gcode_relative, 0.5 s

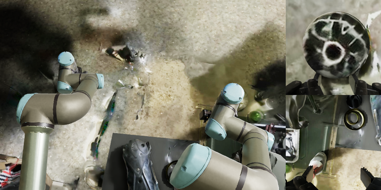R 520 -263 373, -1 0 -100, -11 99 0, 87. L 746 468 18, 0 2 -100, -97 24 0, 56. Camera 60 -14 1724, 37 5 -93, 14 -99 0

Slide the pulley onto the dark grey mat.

T1 G91 G1 X0.0 Y0.0 Z0.0 A0.0 B0.0 C0.0 S87.1
T2 G91 G1 X-19.4 Y-85.8 Z1.0 A-0.5 B0.0 C-3.5 S56.3
